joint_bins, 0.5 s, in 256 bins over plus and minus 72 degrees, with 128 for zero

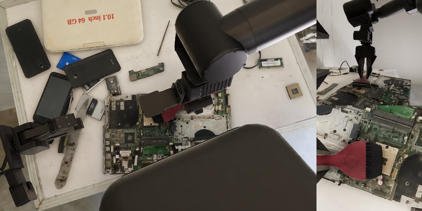R joints 95 -143 -78 -128 -93 77 -20, 269 -108 39, 4 4 -100, 100 -1 4, 17. L joints -45 71 -76 -97 -60 -51 48, 301 161 136, 0 -100 0, -1 0 -100, 48. Camera 153 19 758, 18 -7 -98, -37 -93 0

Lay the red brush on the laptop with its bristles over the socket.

128 128 128 128 128 128 128 71 128 128 128 128 128 128 128 115
